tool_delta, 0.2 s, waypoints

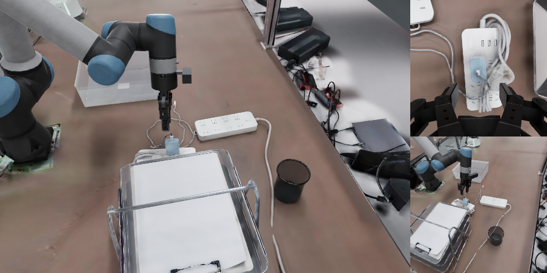R -115 643 679, 0 93 -36, 4 -36 -93, 53. Camera 776, 0 72 69, 100 0 0

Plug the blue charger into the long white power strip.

R504499507500500499499
